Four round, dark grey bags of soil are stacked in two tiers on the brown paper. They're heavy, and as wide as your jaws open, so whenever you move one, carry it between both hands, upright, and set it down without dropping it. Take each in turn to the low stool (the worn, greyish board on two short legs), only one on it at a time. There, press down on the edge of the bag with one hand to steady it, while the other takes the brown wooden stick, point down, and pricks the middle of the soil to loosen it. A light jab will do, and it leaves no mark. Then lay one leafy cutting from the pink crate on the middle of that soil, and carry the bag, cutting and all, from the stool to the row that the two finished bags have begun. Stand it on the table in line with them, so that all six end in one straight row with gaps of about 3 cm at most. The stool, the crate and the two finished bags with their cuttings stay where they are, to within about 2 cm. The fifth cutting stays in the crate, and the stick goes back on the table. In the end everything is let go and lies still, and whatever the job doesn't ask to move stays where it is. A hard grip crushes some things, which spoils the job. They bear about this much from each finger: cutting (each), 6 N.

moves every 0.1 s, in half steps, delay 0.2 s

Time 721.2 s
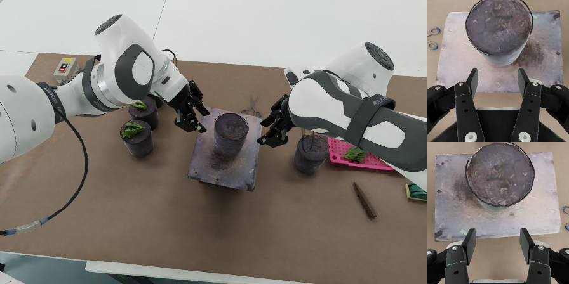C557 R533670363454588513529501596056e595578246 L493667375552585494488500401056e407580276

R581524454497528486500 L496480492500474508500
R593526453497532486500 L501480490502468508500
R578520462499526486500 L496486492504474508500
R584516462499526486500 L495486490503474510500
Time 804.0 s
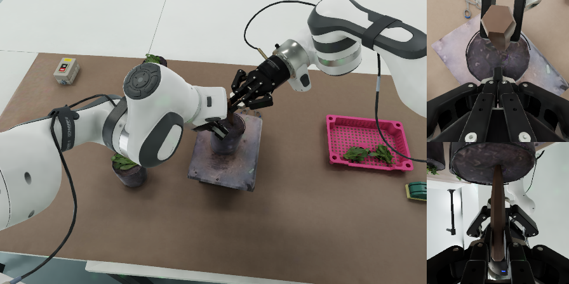C557 R507649372421528446555496417017e612606303 L503666369538586533565500424000e406578261

R474514495503502510490 L492520494
R474514495503502510490 L492520494
R474514495503502510490 L492520494
R474514495504502508490 L492520494
R474514495504502508490 L492520494
R474514495504502508490 L492520494
R478514495504500508490 L492520494
R480514495504500506490 L492520494
R480514497504500506490 L492520494
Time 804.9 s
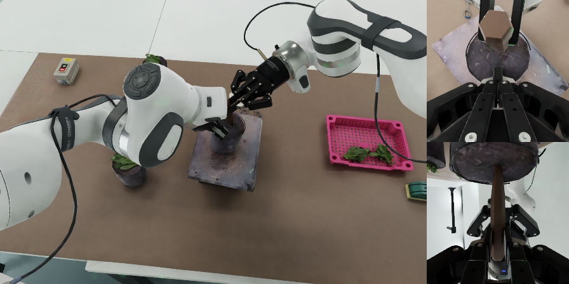C557 R507649372420527446555497417017e612606303 L503666369538586533565500424000e406578261

R480514497504500506490 L492520494
R480514497504500506490 L492520494
R480514497504500504490 L492520494
R480514497504500504490 L492520494
R480514497504500504490 L492520494
R482514497504500504490 L492520494
R482514497504500504490 L492520494
R482514497504500504490 L492520494
R482514497504500504490 L492520494
R482490497504502504490 L492520494
R482466497504502504490 L492520494
R494440492506498502490 L492520494
R507414488508494498490 L492520494
R511408485508494498490 L492520494
R537428474511488491490 L488508491
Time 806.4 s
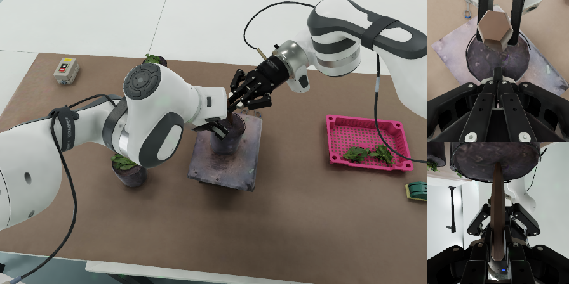C557 R506647372420527446555498417017e611606303 L503666369539586533565500424000e406578261

R560458463513482485490 L485496487
R574482458515478481490 L481488485
R584492458517476479490 L475478483498504502540
R586498457519476481490 L469468480498508502540
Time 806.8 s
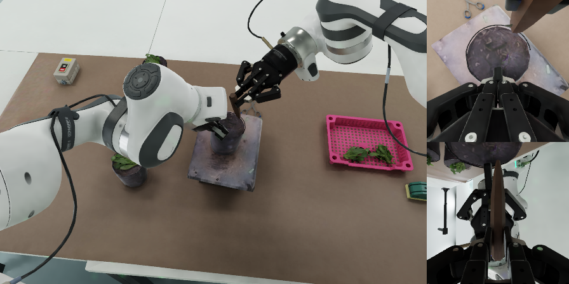C557 R514641369426535442562499421017e611603300 L503666369539586533565500424000e406578261

R584498456521474483490 L465460480498510502540
R586500457523474483490 L465468484498518500540
R587500455525474483490 L471474488500524498530
R584498456525474483490 L474480493500530496518
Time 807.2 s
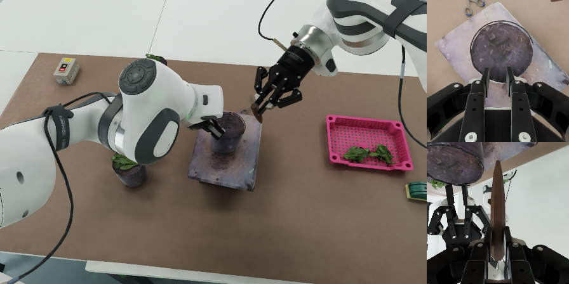C557 R527644364438547437571498429017e612601297 L500665369538587531562501422037e405578260

R587500453525474483490 L476488495500532496506
R589504451525474483490 L478492497500536496500
R587508449525474483490 L482494501498536496500
R587510447525474485490e474442423 L486496503498538494500
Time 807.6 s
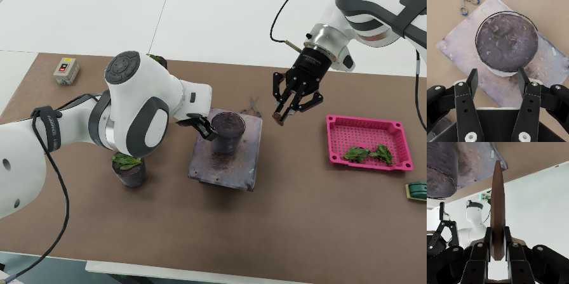C557 R540646360450559436579499438017e612597293 L495666370541588525549501413056e403578261

R589510443527474485490 L489498509498538494500
R587510443527474485490 L495498514498538494500
R587510443529474484490 L499496516498538492500
R587510441529474484490 L503492520498540492500
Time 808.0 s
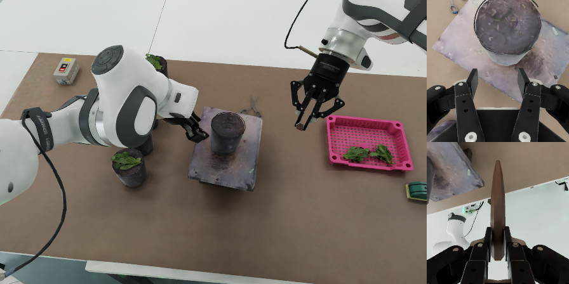C557 R553649355462569438585501448017e611591286 L490670370544588516533501406056e402578263

R585512442527474485490 L505490522498538492500
R587518447529474488490 L505490524498538492500
R587522449531474488490 L505492526499540490500
R583524450531476488490 L505490526499538490500
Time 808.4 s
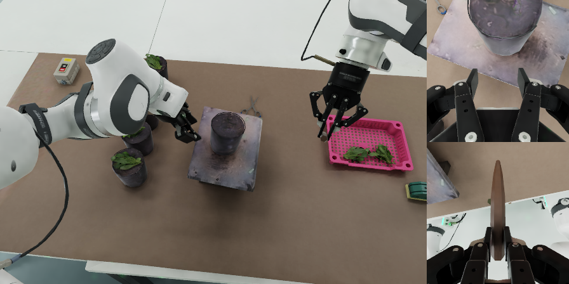C557 R565651350473577442591500458017e607585276 L486673372546589508517500401056e402578267

R581530450533474488490 L504490528499538490500
R579536450535472488490 L504490528499540490500
R571536454533474488490 L507488526499536490500
R569546454533474488490 L509484526501530490500
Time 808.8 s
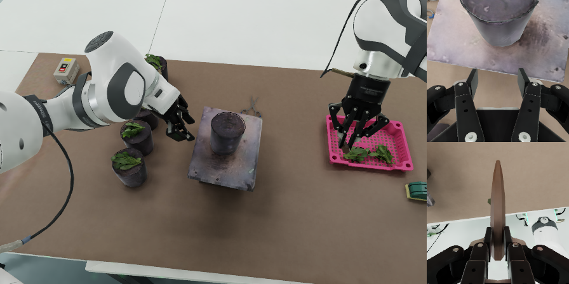C557 R579656345484586451596502471017e599580262 L483676374546589497495499400056e404579273

R566554455533474488490 L509482524501524490500
R560552459531476490490 L511478523501520490500
R556560461530474492490 L511474519499514490500
R552566465532474492490 L511470517499508490500
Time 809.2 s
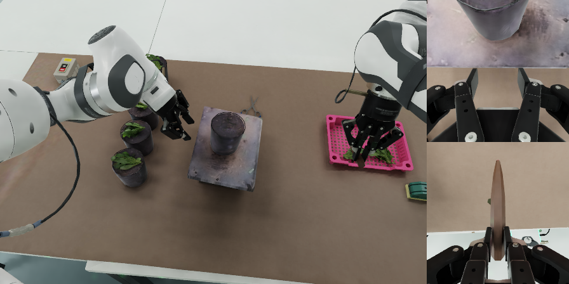C557 R589664340492592463599502483017e591579249 L482679376545589491482499402056e406580278

R544566468530474494490 L511468515501506490500
R536570468532474496490 L511468513501504490500
R530572472532474498490 L511468513501504490500
R523572473532476500490e466516418 L511468513501504490500
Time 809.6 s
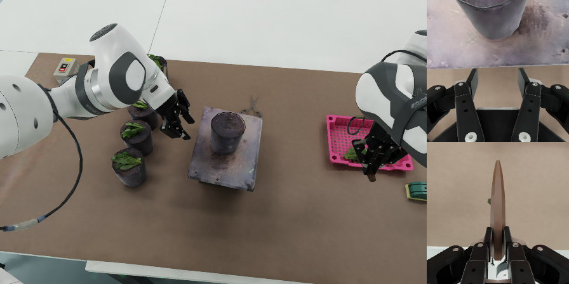C557 R597674338498596473600501494017e585579241 L482679376545589490480499402056e406580279

R523574473532476502490 L511472511501502490500
R523574475534476504490 L508482506500502494500
R523570477532476504490 L506494502
R523570477532476504490 L506500498
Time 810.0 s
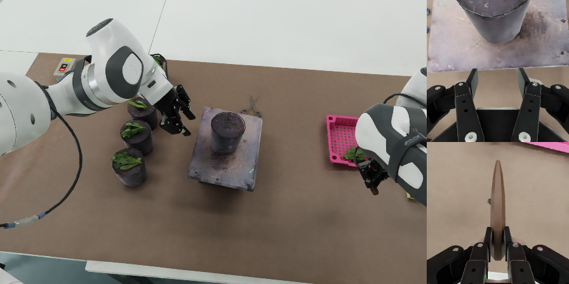C557 R603687335501599487600500507017e582580233 L483675378548587489479500402056e406580280

R523568479530478504490 L504502498
R519562481528480505490 L502502498
R511538487520486503490 L500502500
R504530492516490503490
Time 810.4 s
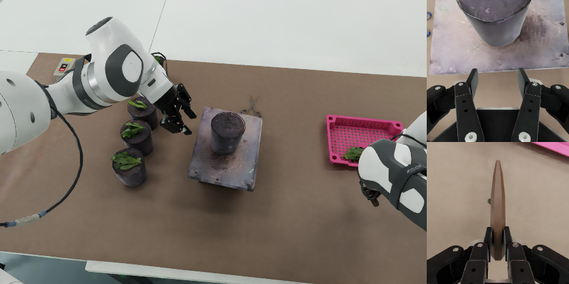C557 R608701333499600501598501519017e582581229 L483675378549587489478500402056e406580280

R496526500512492503490
R494526502510494503490
R492526504508494502490
R490524505506496504490
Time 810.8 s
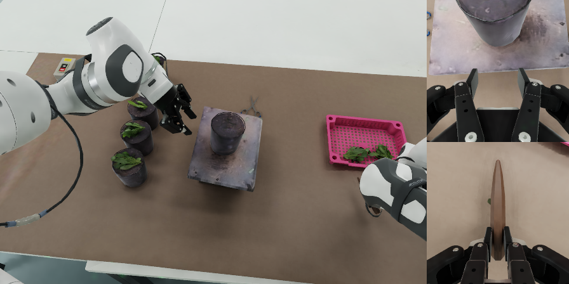C557 R610708330499600507597499524017e584580229 L483675378549587489478500402056e406580280

R488522507504498504490
R487518509504498504490
R487518511504498504490
R487518511504498504490
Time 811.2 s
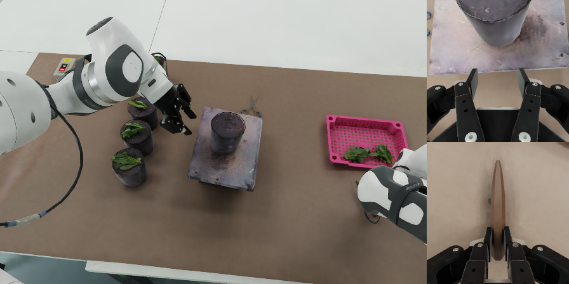C557 R611711330499600508597499524017e585580231 L483675378549587489478500402056e406580280

R487516509
R487510509
R487504509
R487500509
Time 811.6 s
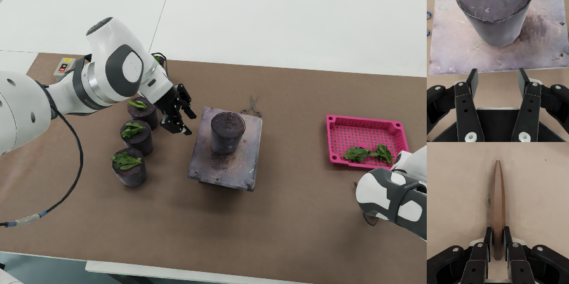C557 R611714330499600508597499525017e586579234 L483675378549587489478500402056e406580280

R487498509
R490498507
R494498504
R496498502
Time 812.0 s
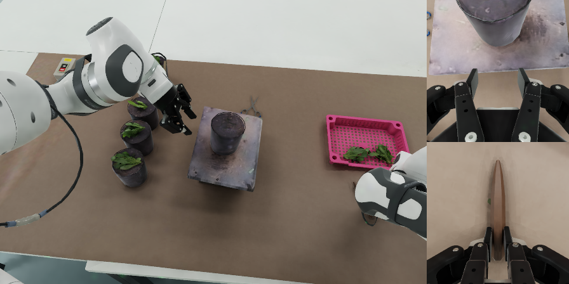C557 R610715331497600509597500525017e587579235 L483675378549587489478500402056e406580280

hold
hold
hold
hold
